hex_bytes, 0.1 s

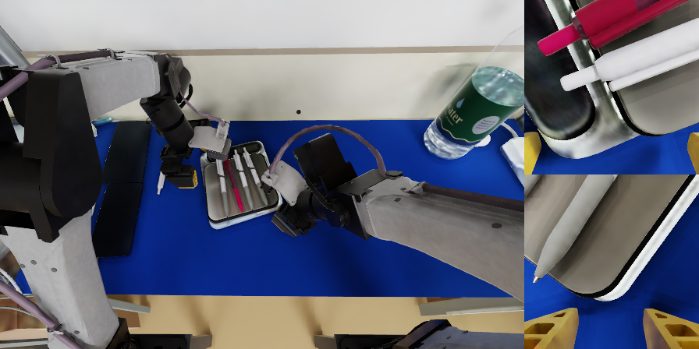R 52 537 215, -36 89 28, 61 0 79, 42. L -145 537 324, 23 96 -14, -16 -10 -98, 94. Camera 555, 0 88 48, 100 0 0

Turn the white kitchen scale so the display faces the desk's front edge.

8258028138008008008D8814808809800800800000
